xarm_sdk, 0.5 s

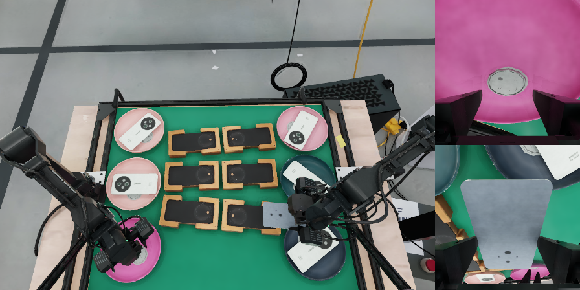R -112 -216 132, -3 50 -87, -99 8 8, 73. L -204 276 33, -31 -26 -91, 64 -77 0, 65. Camera -274 -6 989, 42 1 -91, -1 -100 -2
right.set_servo_cartesian([-111.7, -215.6, 131.9, 175.0, 29.5, -96.9])
right.set_gripper_position(782)
left.set_servo_cartesian([-204.2, 275.5, 33.2, -179.8, 23.9, 40.2])
left.set_gripper_position(696)

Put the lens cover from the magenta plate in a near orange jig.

right.set_servo_cartesian([-106.4, -256.0, 101.4, 180.3, 24.6, -95.0])
right.set_gripper_position(347)
left.set_servo_cartesian([-204.2, 275.6, 33.1, -179.8, 23.8, 40.1])
